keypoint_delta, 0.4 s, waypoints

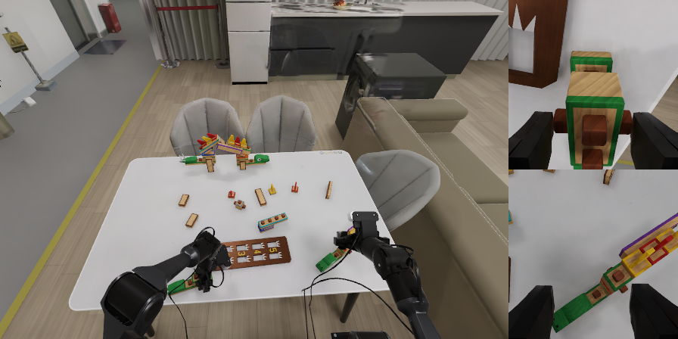R 310 675 353, 0 74 67, 100 0 0, 51. L -190 855 287, -25 96 -9, 31 -1 -95, 53. Camera 907, 0 72 69, 100 0 0

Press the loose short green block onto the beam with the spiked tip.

R500500500495500500504500500 L503499504490501539515500460
